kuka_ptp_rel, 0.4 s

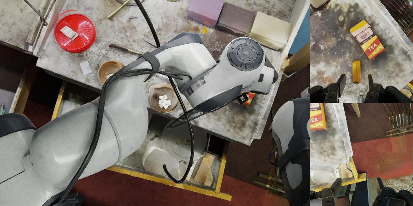R joints -7 11 -6 -123 1 125 -5, 514 -415 151, -13 2 -99, -14 -99 0, 66. L joints -43 52 4 -65 -4 128 2, 626 -223 114, 14 -12 -98, -65 -76 0, 44. Camera 314 -98 968, 21 8 -97, 35 -94 0

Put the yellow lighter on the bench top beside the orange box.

R: GRIP(65.6)
L: PTP_REL {A1 -0.18, A2 -1.93, A3 0.01, A4 -1.63, A5 0.15, A6 -0.30, A7 -0.16}
L: GRIP(43.9)
